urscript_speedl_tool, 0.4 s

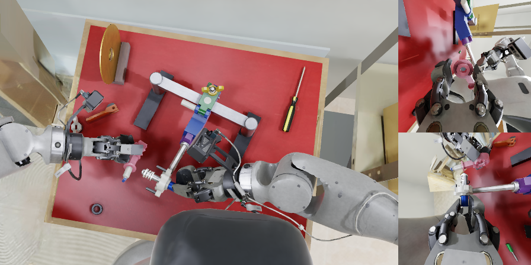R -43 1083 73, -90 44 0, 33 68 65, 18. L -138 1116 151, 94 33 0, 33 -94 -9, 44. Camera 1255, 0 99 17, 100 0 0

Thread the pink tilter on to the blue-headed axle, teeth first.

speedl(in_tool([0.000, 0.000, 0.000, 0.00, 0.00, 0.00]), a=5) # right
rq_move(255) # right
speedl(in_tool([-0.061, 0.051, -0.033, -0.53, 0.04, -0.40]), a=5) # left
rq_move(255) # left
